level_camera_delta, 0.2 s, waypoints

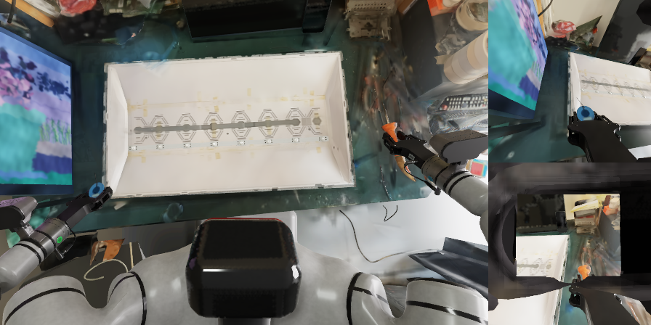R 389 713 153, -17 76 63, 98 10 15, 32. L -388 721 6, 15 83 54, 97 -22 7, 44. Camera 850, -1 99 12, 100 1 0

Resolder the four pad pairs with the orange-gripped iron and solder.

R509509498505504500468 L476502482505494504456
